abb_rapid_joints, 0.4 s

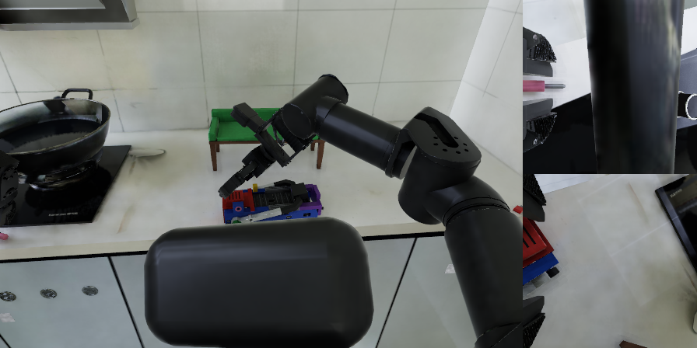R joints -103 -15 89 -56 -80 57 31, 613 49 61, 19 61 -77, 85 -50 -18, 82. L joints -110 61 -112 -61 157 16 73, 556 612 24, 18 45 -87, 93 -36 1, 26. Camera -67 20 562, 83 -7 -55, -8 -100 0
T_ROB_R: MoveAbsJ [-102.8,-14.8,88.8,-56.0,-80.0,57.2,31.4], vmax, fine, tool0;
T_ROB_R: g_MoveTo 82.4;
T_ROB_L: MoveAbsJ [-109.8,61.4,-112.1,-61.4,157.0,16.2,72.8], vmax, fine, tool0;
T_ROB_L: g_MoveTo 25.8;

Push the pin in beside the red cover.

T_ROB_R: g_MoveTo 82.1;
T_ROB_L: MoveAbsJ [-108.8,60.7,-112.5,-59.5,156.7,16.6,71.3], vmax, fine, tool0;
T_ROB_L: g_MoveTo 22.2;
